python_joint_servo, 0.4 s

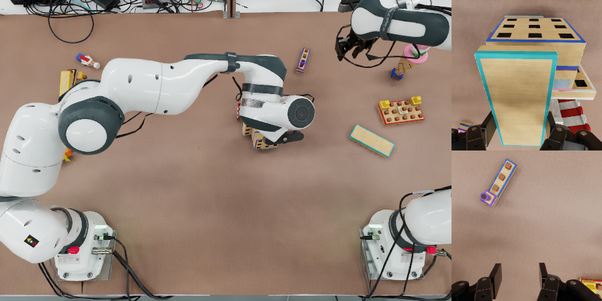R joints 1 11 11 -115 -2 127 1, 577 -397 205, 0 1 -100, 22 -98 -1, 50. L joints -36 52 -46 -80 70 109 72, 397 -121 137, 48 7 -87, -15 99 0, 64. Camera -89 23 1038, 35 1 -94, 0 -100 -1
right.servo_j([0.025, 0.196, 0.189, -2.001, -0.031, 2.212, 0.024])
right.gripper.move(0.050)
left.servo_j([-0.622, 0.903, -0.800, -1.398, 1.228, 1.908, 1.253])
left.gripper.move(0.064)

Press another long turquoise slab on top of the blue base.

left.servo_j([-0.619, 0.891, -0.803, -1.408, 1.225, 1.904, 1.258])
left.gripper.move(0.023)
